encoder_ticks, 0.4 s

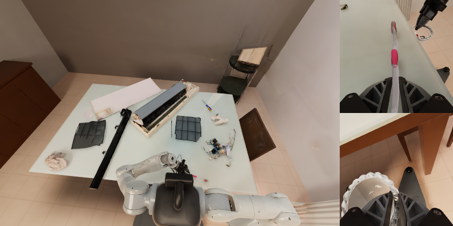R joints -97 8 -6 -121 95 -49 -3, 65 -344 -57, 56 16 -81, -20 -93 -32, 6. L joints 57 -55 -24 -114 -10 37 -51, 227 -106 47, -19 -70 -69, -96 27 0, 9. Camera -80 44 1176, 63 4 -77, 8 -100 2
941,2144,1977,677,3124,1488,2019,6,2695,1419,1778,752,1937,2465,1471,9

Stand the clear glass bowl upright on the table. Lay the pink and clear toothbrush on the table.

936,2159,1977,660,3115,1488,2019,0,2695,1419,1778,752,1936,2464,1470,0
